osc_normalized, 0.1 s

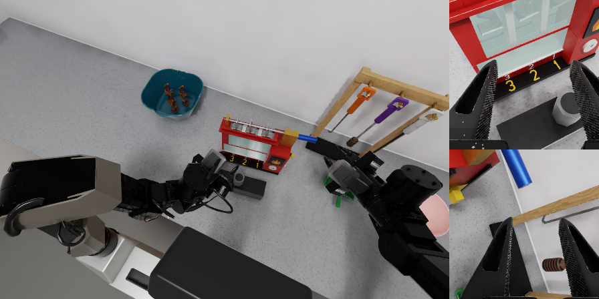R 441 -157 234, 70 60 -39, 66 -33 68, 39. L 332 89 176, 89 -25 -38, -29 -96 -5, 56. Camera 128 4 727, 38 18 -91, 42 -91 0

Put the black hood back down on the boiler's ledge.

[-0.019, -0.035, 0.003, 0.049, -0.001, -0.103, 0.21, -0.052, -0.014, -0.053, 0.009, 0.051, -0.087, -0.13]
